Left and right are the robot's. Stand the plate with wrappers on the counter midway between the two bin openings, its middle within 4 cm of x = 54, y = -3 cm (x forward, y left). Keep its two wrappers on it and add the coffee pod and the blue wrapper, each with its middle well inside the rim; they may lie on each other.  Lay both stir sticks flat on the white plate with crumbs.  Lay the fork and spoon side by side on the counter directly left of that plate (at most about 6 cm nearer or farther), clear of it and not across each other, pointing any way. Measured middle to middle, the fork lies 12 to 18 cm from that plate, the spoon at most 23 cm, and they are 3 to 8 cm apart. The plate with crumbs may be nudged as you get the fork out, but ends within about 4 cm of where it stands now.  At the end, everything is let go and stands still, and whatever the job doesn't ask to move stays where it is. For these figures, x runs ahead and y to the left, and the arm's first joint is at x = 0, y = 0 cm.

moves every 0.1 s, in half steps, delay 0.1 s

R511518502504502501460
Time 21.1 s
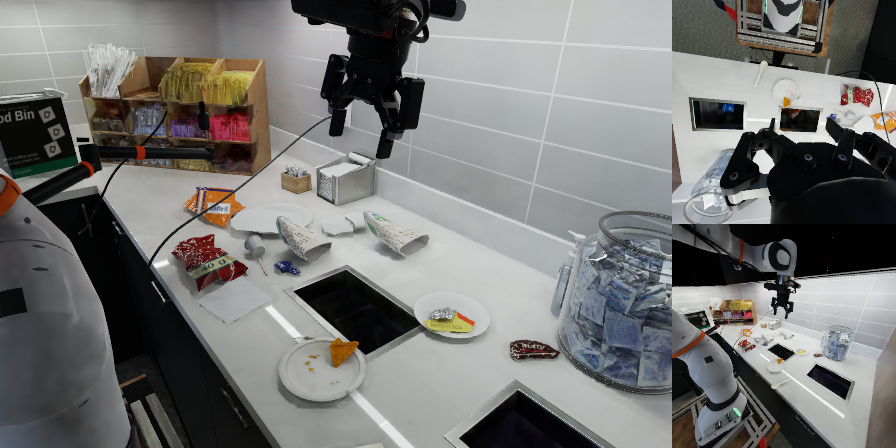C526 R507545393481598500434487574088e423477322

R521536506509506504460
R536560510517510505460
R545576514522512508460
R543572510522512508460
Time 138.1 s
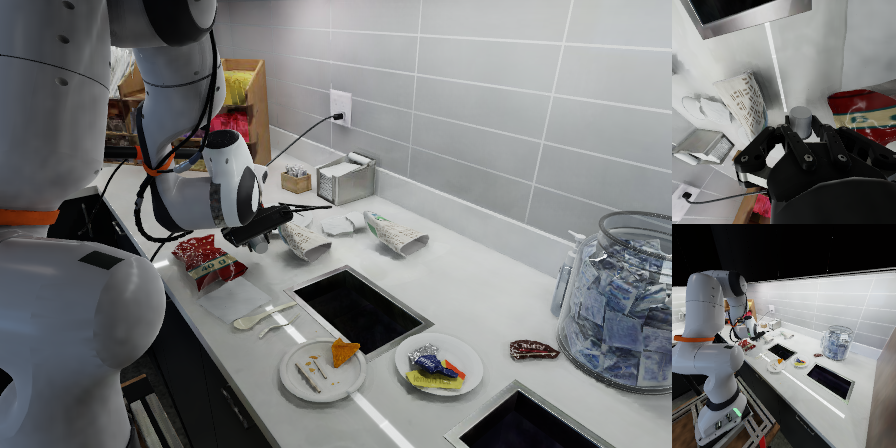C526 R455631483506590542412524459043e443496381

R526470398478498504490
R532476400478498502490
R534482398476498502490
R540484389474500505490
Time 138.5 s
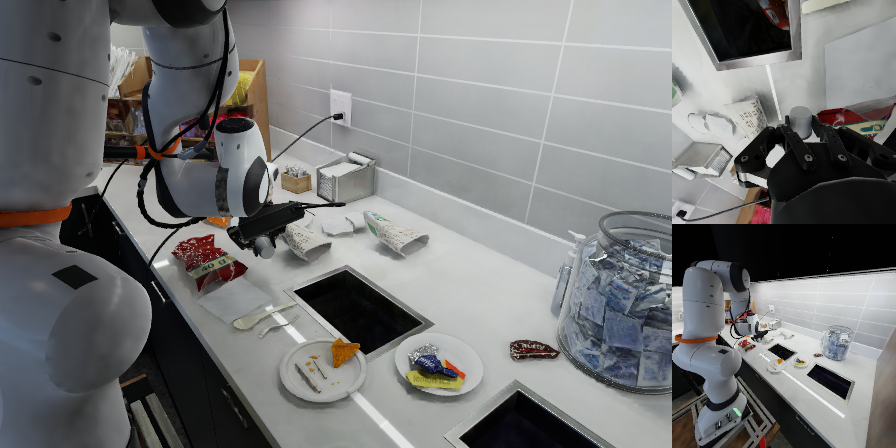C526 R460629472503594533412518456043e449490372

R532484409480500504490
R536484406480500502490
R537486402478500502490
R543486392476500504490
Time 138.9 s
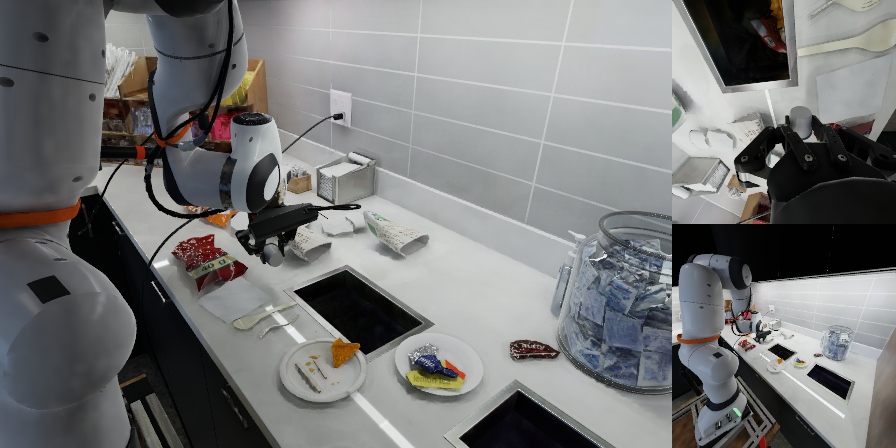C526 R466628462500597525412512455043e451487366

R534486410482500503490
R538484410486500503490
R537486406488500502490
R544488394489500504490
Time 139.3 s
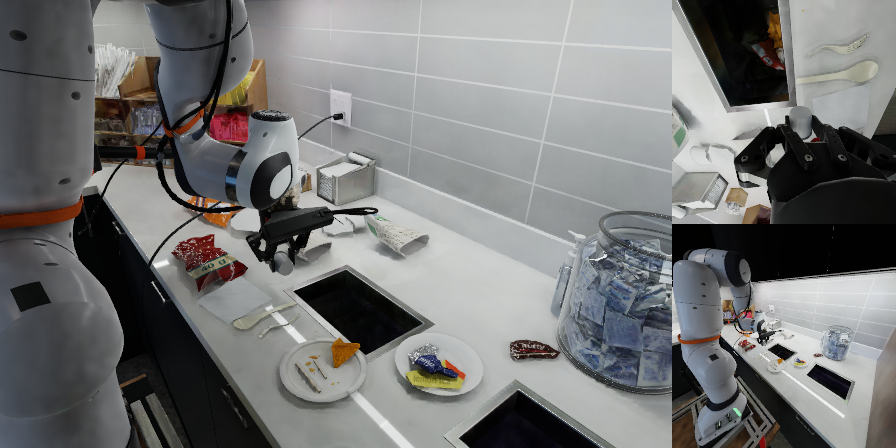C526 R473628453497598519411506454043e451485361

R533488413490502502490
R536486410492500503490
R536486408494500503490
R542486399495500505490
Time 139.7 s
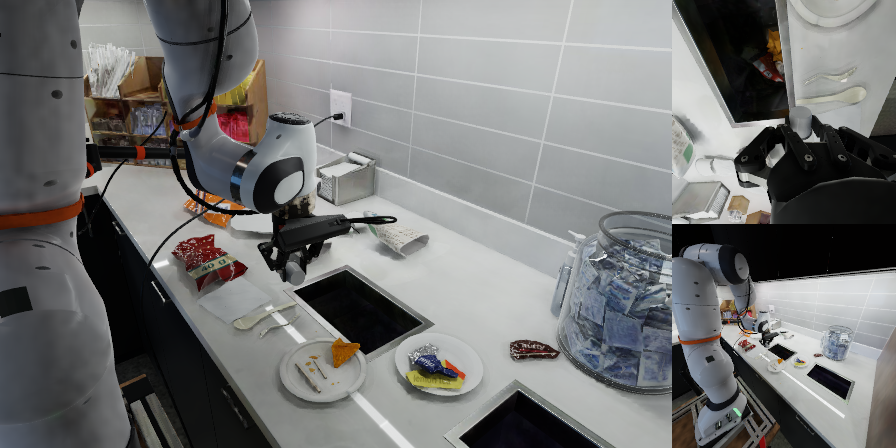C526 R479628443495598517411503454043e451484357

R533486415
R535486412496500503490
R534488410497500505490
R539488401497500507490
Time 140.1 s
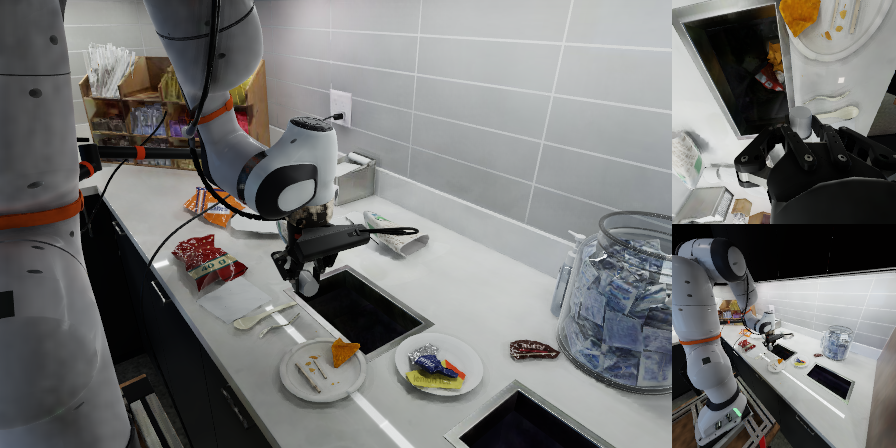C526 R487628434493598517411501454043e450482353

R529488417
R536486418
R540486419497500505490
R549488412497500507490
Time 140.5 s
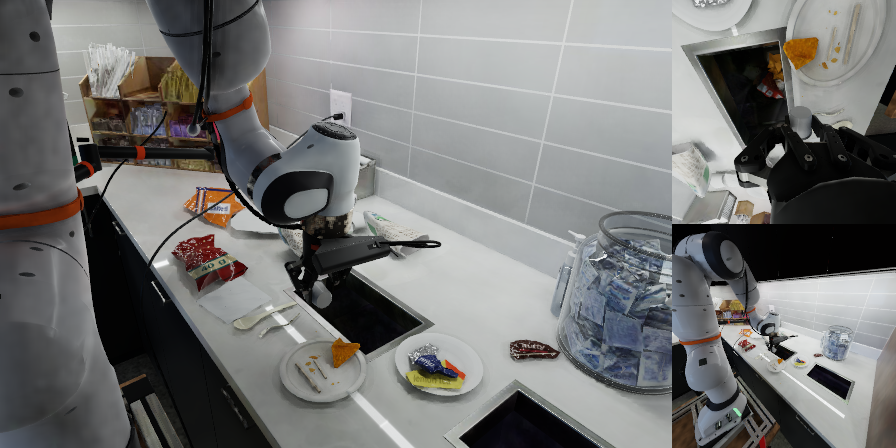C526 R494628424491598517411500454043e450481350

R537488426497500505490
R544488429497500507490
R547488434498500509490
R559486432499500508490
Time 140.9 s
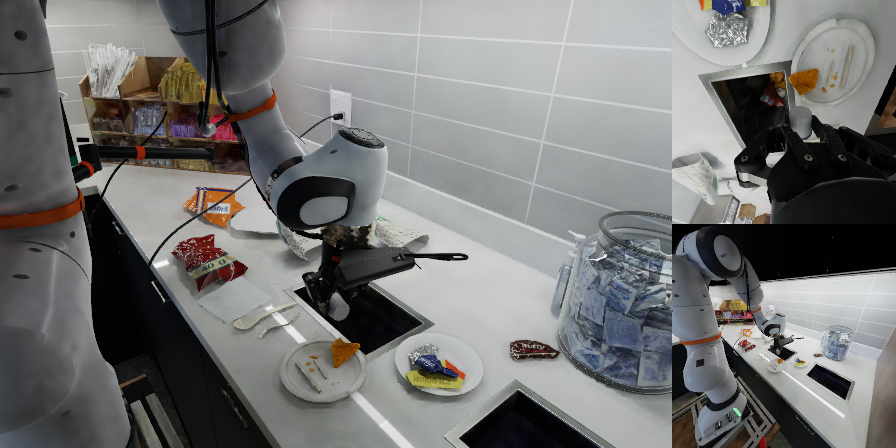C526 R502628415489598516411497454043e452481348

R547486449499502508490
R554488453502502510490
R560492460504500511490
R572494460506500513490
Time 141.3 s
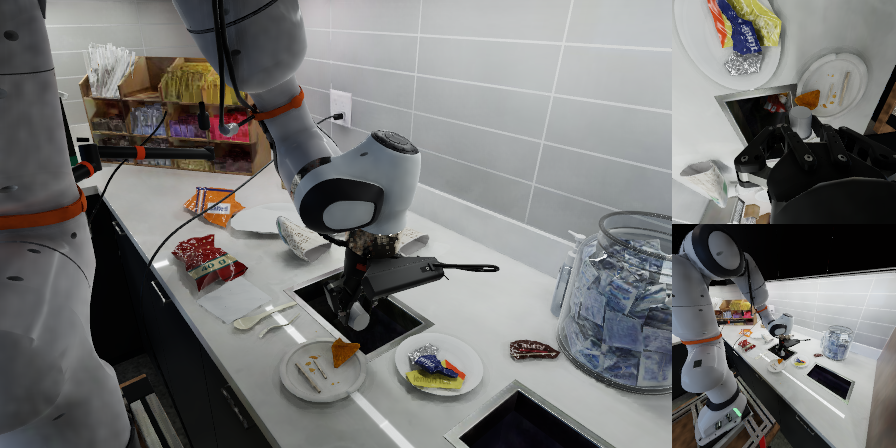C526 R511627408487598517411496454043e454481346

R555498469504502511490
R563500476505502513490
R566502484506502513490
R579500485507500515490
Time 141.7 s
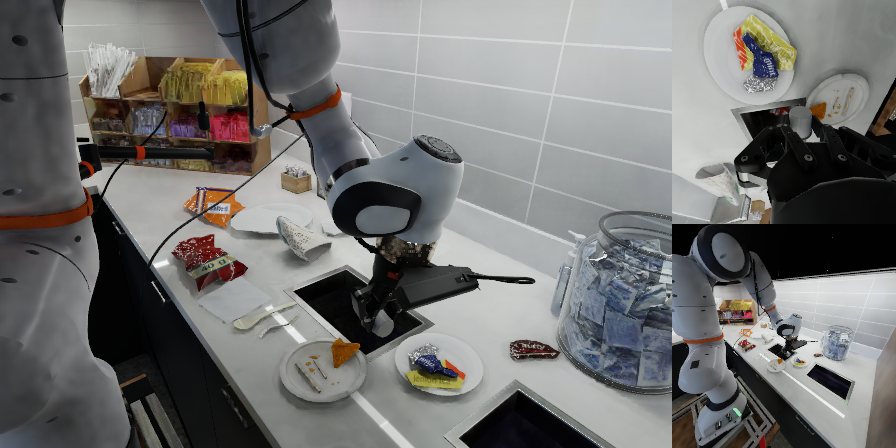C526 R521627404483597519411494454043e460483345

R563500486504500511490
R569502487505500513490
R573502489505500513490
R583502489505500513490
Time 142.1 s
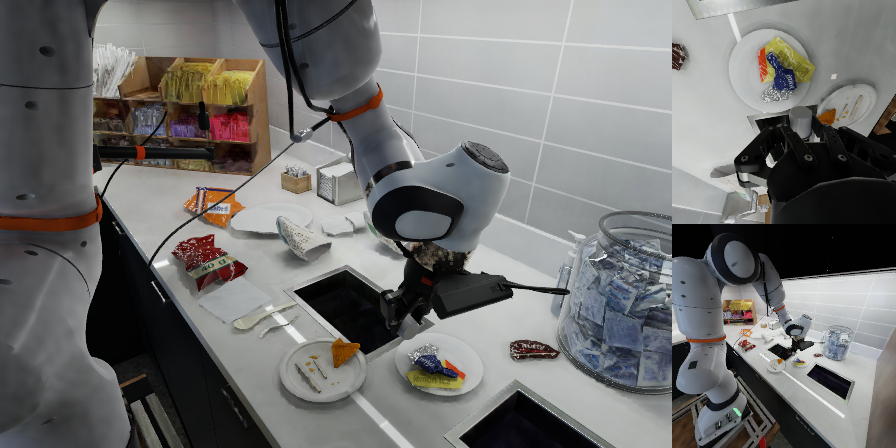C526 R532627402479595523411492455043e467487345

R567502490504500511490
R571506487504500511490
R571508487505498513490
R569506487503498514490
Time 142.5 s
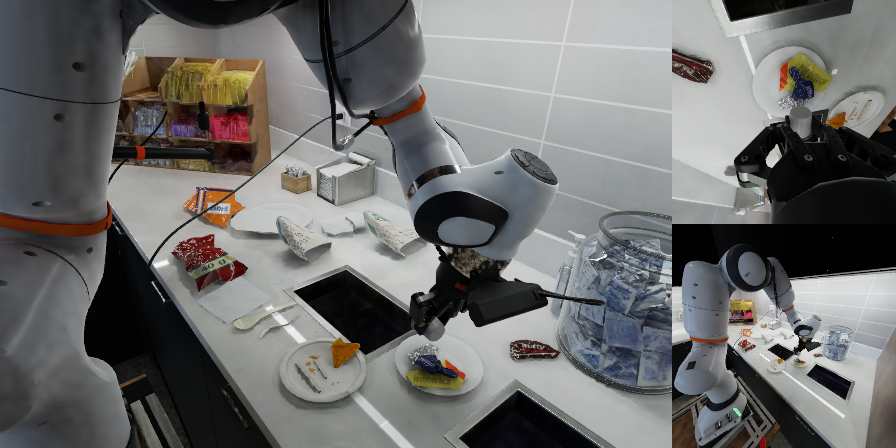C526 R543627402476593527411490456043e475491345

R561520487502498512490
R546532487499498508490
R530534488497496507490
R514534489497496505490
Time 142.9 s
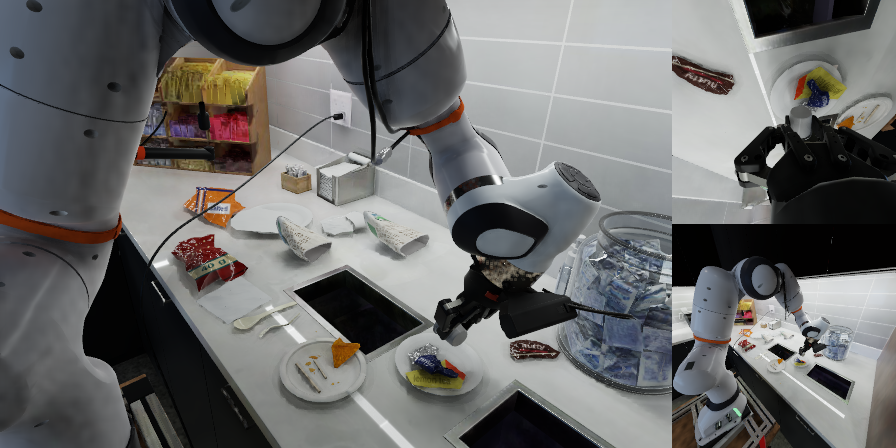C526 R552631401474592529411488456043e482496345

R506528491497496505490
R502524489
R502516487
R502514487
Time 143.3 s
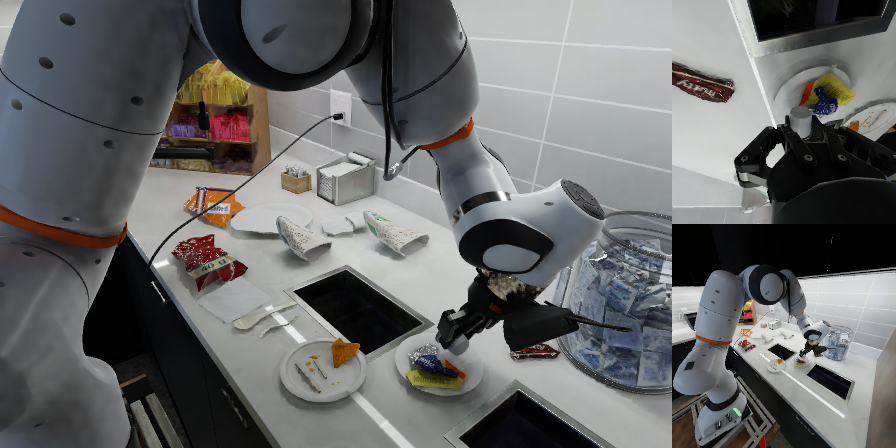C526 R552635402472591529412487455043e486500345

R502514487
R502516487
R504518487
R504514487
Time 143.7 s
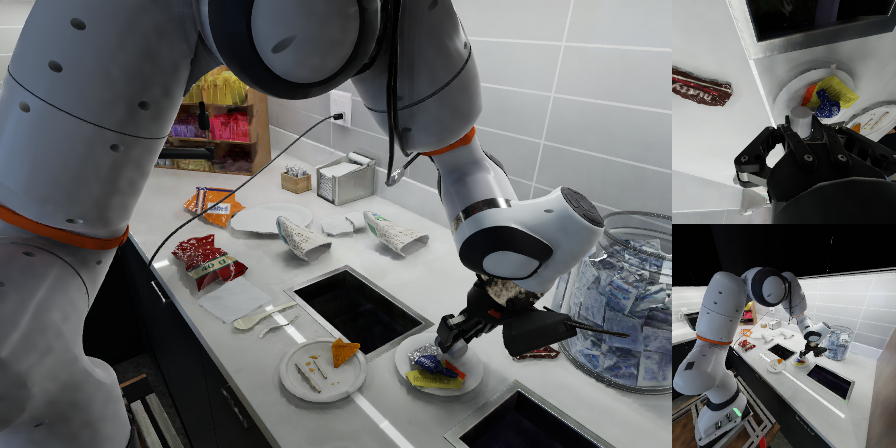C526 R552638402471591529412486455043e487501345

R504508487
R504502487
R504498487
R502498489
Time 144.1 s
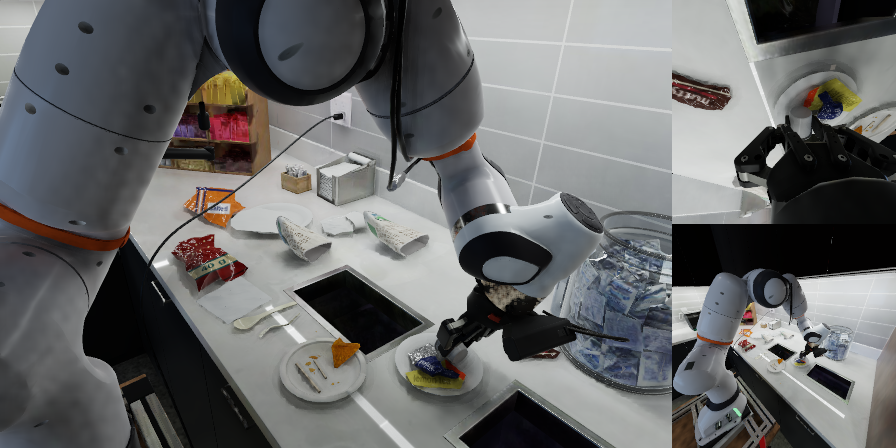C526 R552639401471591528412486455043e488502346

R499498492
R497498494
R495498497
R495498497
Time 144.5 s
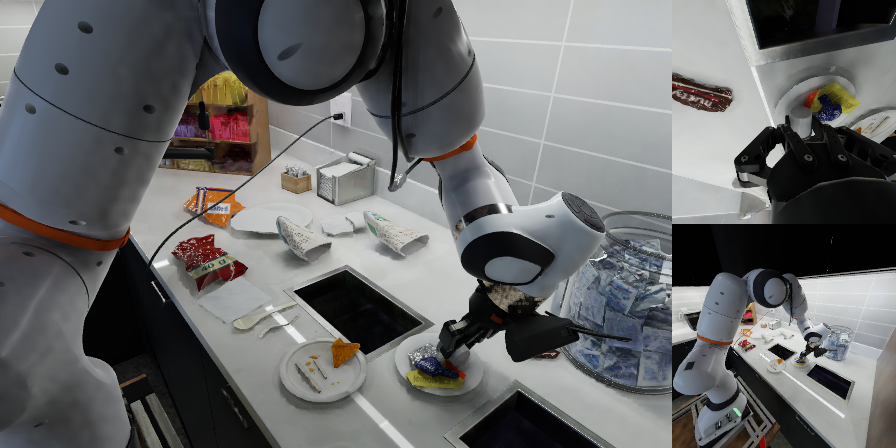C526 R553639400472592528412487454043e488502345

R495496497
R496496499
R496496499
R496496499
R496496499
R496496499
R496496499
R496496499498502500514
R496496499498502500514
R496496499498502500514
R496496499498502500510
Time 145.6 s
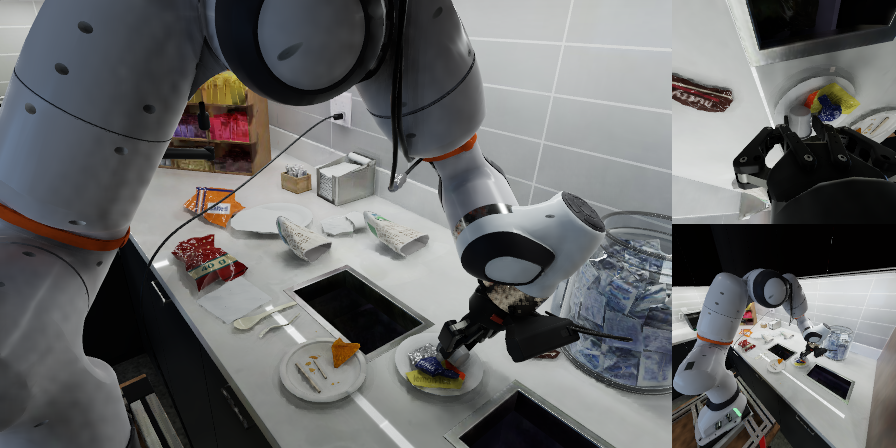C526 R553639400472592528412487454055e488502346

R496496499
R496496499
R496498499
R496498499
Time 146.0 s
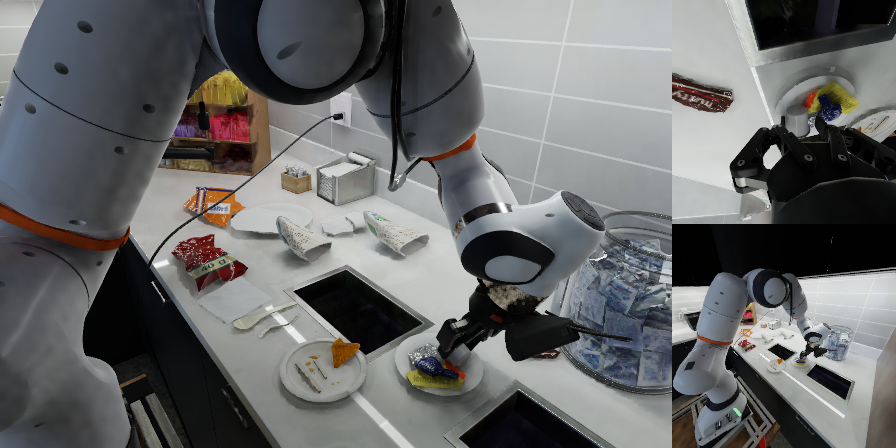C526 R553639400472592527412486455057e488501346

R495500497
R495500497
R495500497
R501482492
R506466487
R509446484500500502513
R511434484500500502513
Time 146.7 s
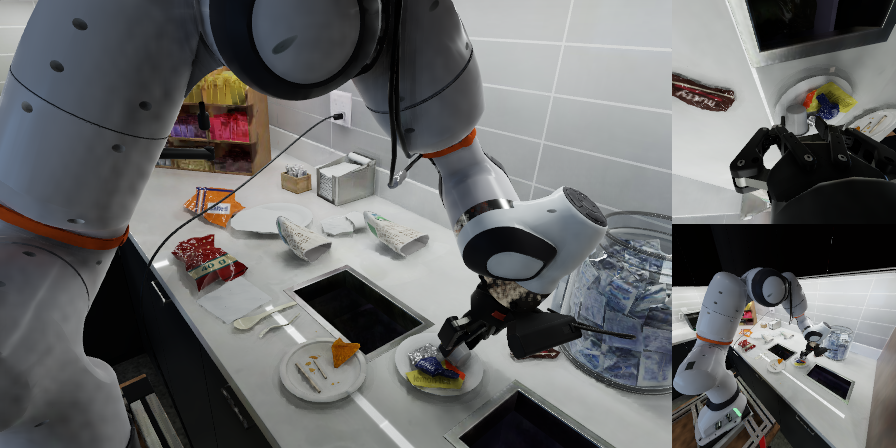C526 R553636399472592527412486455059e486500345

R512414486500500502511
R512400486
R512400488
R510406490
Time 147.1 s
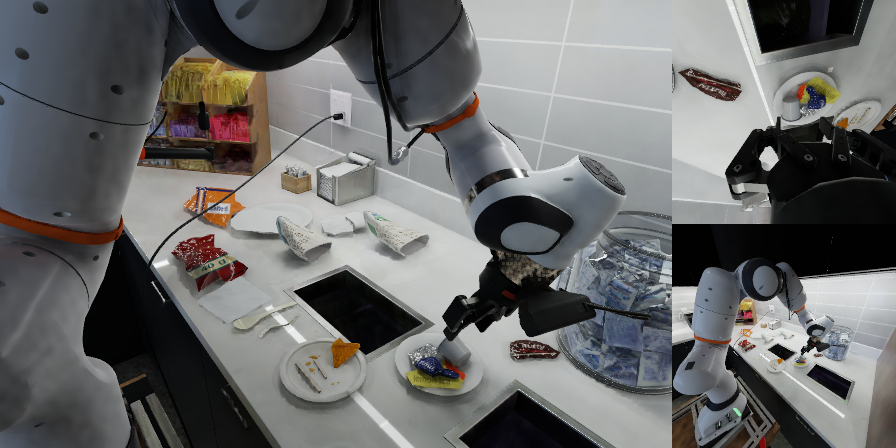C526 R555623397472592526412486455070e481495344

R509438492
R505470495
R504494497
R504506499
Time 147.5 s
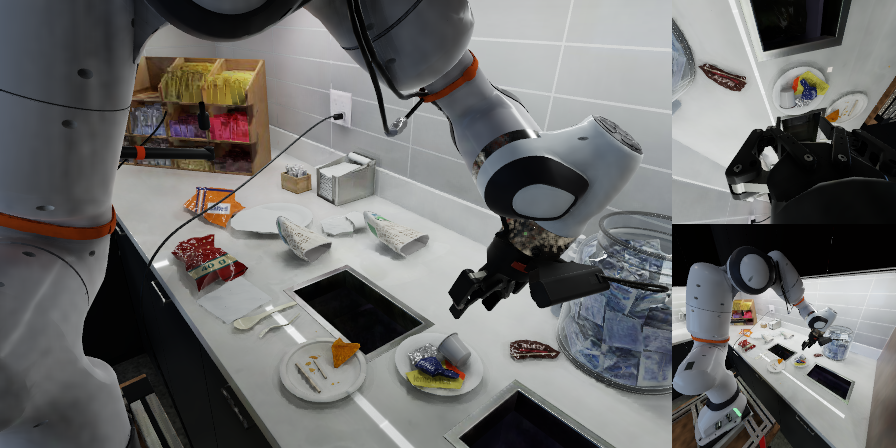C526 R555614396472592526412486455070e477492342

R504508499
R504506499
R504506499
R504506499
R506506499
R506506499
R506506501
R504506501
R505506503
R505506503
R505506503
R505506503
R505506503
R507504503
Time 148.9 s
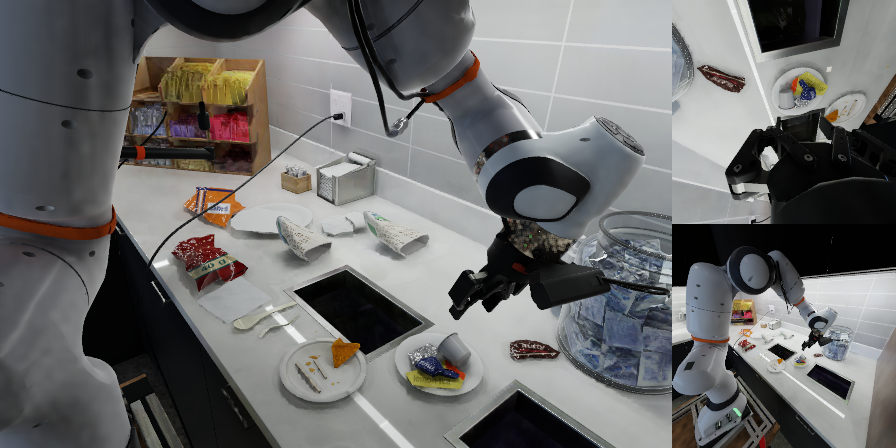C526 R555615396471592526412485456070e477492342

R507502505
R507500505
R505498505
R505498503
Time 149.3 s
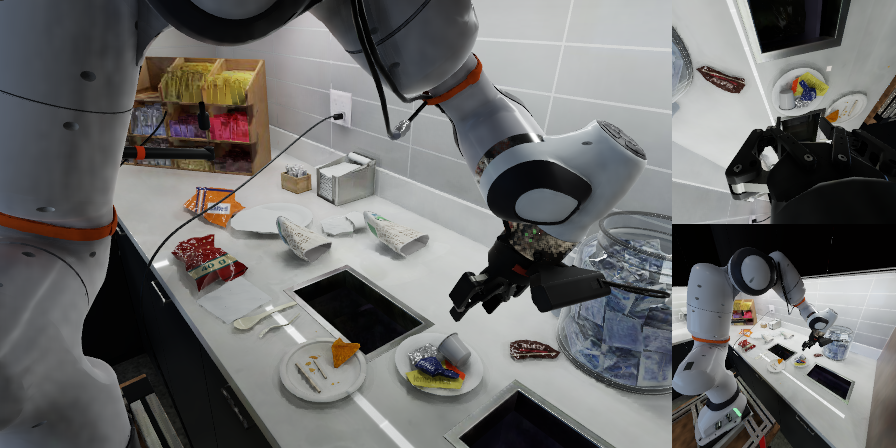C526 R555615396471592527412485456070e478492342

R503498504
hold
hold
hold
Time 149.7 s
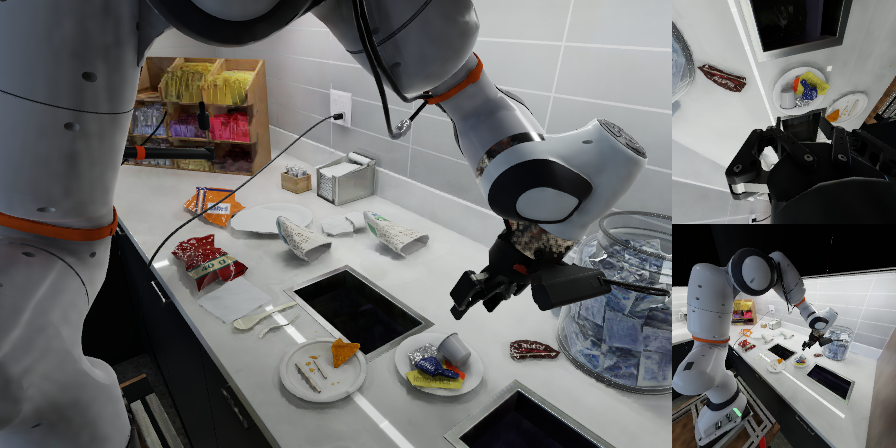C526 R556615396471592527412485455070e478492342

done
